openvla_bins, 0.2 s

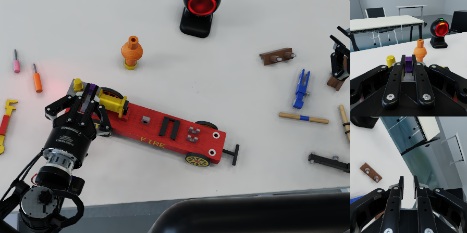R 349 -172 860, -22 -60 77, 54 -73 -42, 19. L -170 -51 822, 21 -79 58, 95 30 7, 14. Camera 883, 16 -42 -89

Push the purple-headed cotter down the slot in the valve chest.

128 128 128 128 128 128 61 127 130 131 128 128 128 0
